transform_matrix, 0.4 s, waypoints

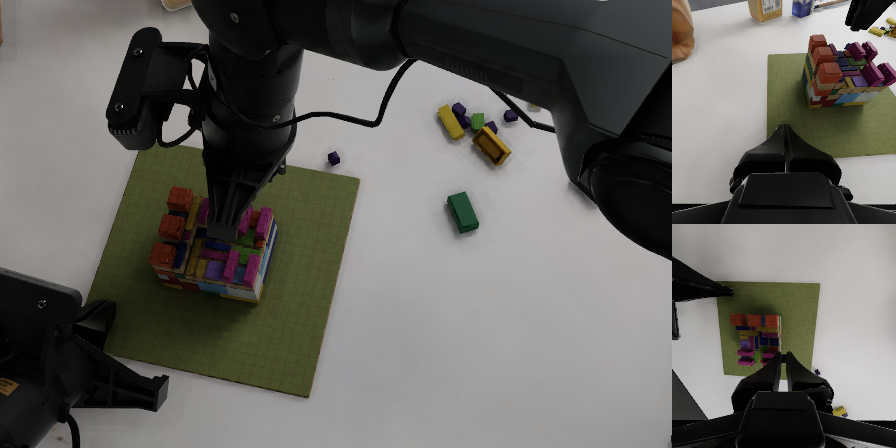R 325 -3 77, 0 15 -99, 90 -44 -7, 6. L 271 132 13, 62 -40 -68, -54 -84 0, 0. Camera 8 -3 688, 39 -9 -92, -27 -96 -2
right matrix: 0.445 0.896 -0.004 0.325 0.886 -0.439 0.152 -0.003 0.134 -0.071 -0.988 0.077; gripper: 0.006
left matrix: 0.571 -0.538 0.620 0.271 -0.365 -0.843 -0.395 0.132 0.735 0.000 -0.678 0.013; gripper: 0.000

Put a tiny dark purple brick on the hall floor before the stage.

right matrix: 0.459 0.889 0.000 0.323 0.876 -0.452 0.168 0.007 0.149 -0.077 -0.986 0.071; gripper: 0.000
left matrix: 0.588 -0.548 0.595 0.268 -0.386 -0.836 -0.389 0.134 0.711 -0.001 -0.703 0.009
